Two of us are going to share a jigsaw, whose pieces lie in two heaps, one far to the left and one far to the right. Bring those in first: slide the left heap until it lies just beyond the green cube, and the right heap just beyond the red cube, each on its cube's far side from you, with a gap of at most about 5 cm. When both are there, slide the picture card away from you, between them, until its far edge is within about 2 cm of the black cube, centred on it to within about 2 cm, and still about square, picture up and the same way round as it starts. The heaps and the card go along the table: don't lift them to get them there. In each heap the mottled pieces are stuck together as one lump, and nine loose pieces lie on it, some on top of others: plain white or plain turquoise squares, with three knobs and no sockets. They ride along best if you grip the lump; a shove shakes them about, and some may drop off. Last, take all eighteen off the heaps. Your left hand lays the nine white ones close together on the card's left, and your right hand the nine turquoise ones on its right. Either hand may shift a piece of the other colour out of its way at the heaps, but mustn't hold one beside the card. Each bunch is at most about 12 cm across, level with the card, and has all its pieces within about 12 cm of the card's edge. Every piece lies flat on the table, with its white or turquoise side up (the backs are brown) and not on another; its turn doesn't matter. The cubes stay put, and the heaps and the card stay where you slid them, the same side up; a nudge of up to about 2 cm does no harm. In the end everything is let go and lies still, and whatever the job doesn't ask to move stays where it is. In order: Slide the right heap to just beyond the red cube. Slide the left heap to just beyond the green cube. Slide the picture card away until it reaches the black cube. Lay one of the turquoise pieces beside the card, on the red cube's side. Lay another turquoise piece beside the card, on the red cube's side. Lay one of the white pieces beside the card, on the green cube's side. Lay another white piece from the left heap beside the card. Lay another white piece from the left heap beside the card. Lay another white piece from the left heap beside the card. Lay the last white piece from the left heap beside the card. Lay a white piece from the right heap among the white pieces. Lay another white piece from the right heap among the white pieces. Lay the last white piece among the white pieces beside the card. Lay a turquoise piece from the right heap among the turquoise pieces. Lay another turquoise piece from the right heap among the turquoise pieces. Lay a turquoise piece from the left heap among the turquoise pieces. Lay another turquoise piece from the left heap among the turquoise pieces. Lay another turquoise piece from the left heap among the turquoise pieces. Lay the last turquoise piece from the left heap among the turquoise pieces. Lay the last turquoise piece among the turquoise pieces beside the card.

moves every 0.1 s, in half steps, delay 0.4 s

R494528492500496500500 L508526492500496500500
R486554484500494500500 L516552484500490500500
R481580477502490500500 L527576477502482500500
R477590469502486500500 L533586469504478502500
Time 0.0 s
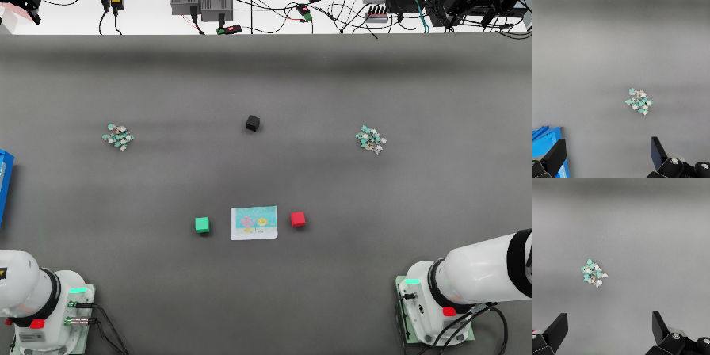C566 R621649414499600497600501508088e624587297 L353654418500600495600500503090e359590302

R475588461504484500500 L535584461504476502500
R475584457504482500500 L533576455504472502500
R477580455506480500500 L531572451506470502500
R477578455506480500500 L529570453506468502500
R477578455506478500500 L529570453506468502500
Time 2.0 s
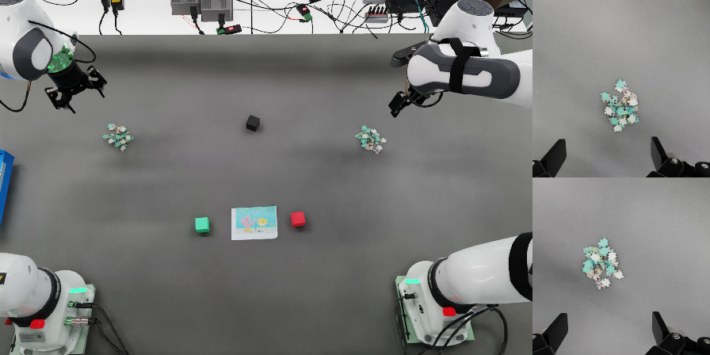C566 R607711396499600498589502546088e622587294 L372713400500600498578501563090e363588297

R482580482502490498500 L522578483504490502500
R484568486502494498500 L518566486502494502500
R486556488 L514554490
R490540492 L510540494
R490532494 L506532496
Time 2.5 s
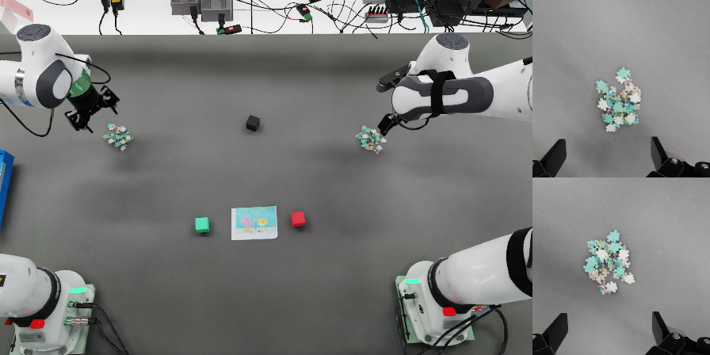C566 R603728391499600498585501553088e621588300 L377729395501600499568500573090e364590302

R490524496 L506526496
R490522496 L504522498
R492520496 L504520498
R492520496 L504520498
R492520496 L504520498
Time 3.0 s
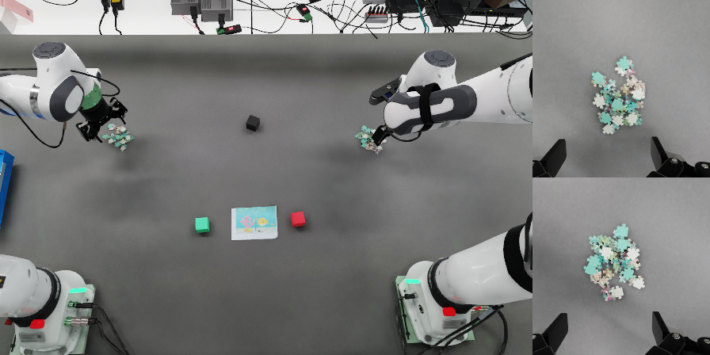C566 R602739389500600498584501555088e619591307 L380739392501600498567501574090e364593307

R490520494 L504520496
R492514496 L502516498
R492510498 L502510500
R494504498 L500506502
R494502500
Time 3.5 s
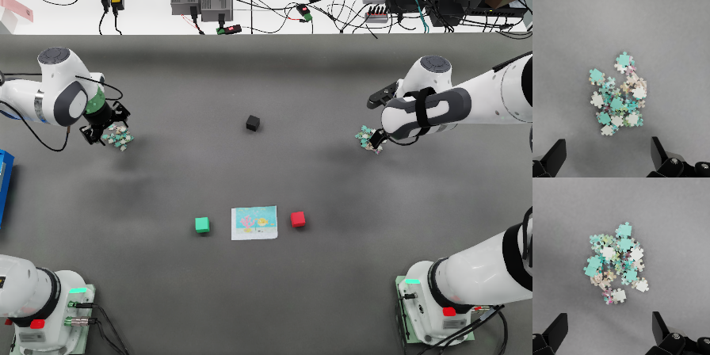C566 R601742388500600498583501555088e618592309 L381742392501600498567501574090e365594309

R494500500
R494500500
R496500498
hold
hold
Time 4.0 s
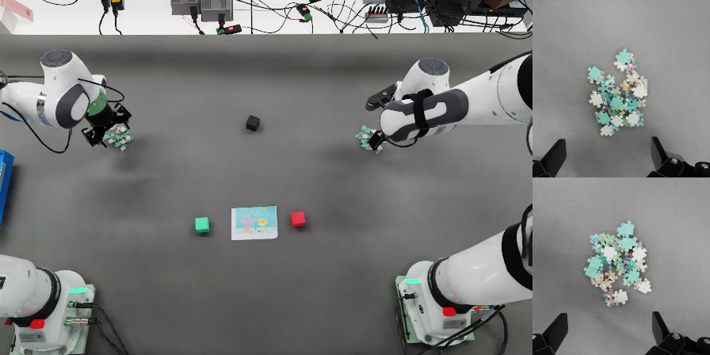C566 R601743388500600498583501555088e618592310 L381743391501600498567501574090e365594310

hold
hold
hold
hold
hold
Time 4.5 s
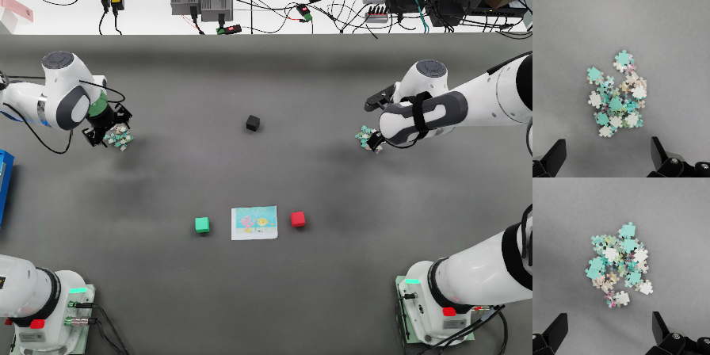C566 R600744388500600499584500555088e618592310 L381744392500600499567500575090e365595310

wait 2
R494502514502496500500 L490504512
R487508528502492500500 L481508526500502500500
R481516541500486500500 L473516537
R477526551498482500500 L469524549500506500500
R474540557498478502500 L471536553500508500500
R476550555496480502500 L473542551500510498500
R483548546496484500500 L481538540500510498500
R489548538498488500500 L485536532498508498500
R491544530498492500500 L489532524498506498500
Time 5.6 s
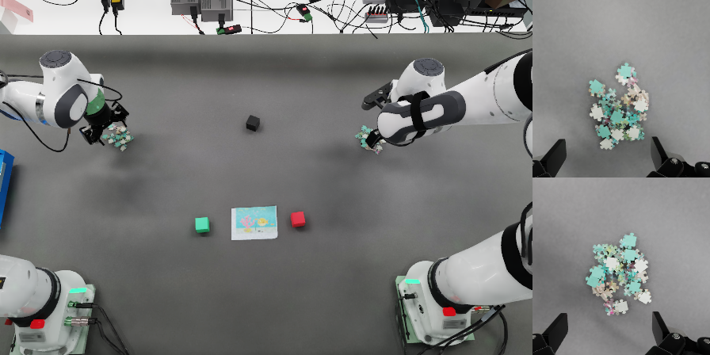C566 R598744391500600501581499559088e618593312 L377745395499600500566501575090e364596312

R493540524498492502500 L493526522500506498500
R493534522498494502500 L493522520500506498500
R495530520498494502500 L494518516500506498500
R495528520 L494518514500506498500
R498526518 L496514514500506498500
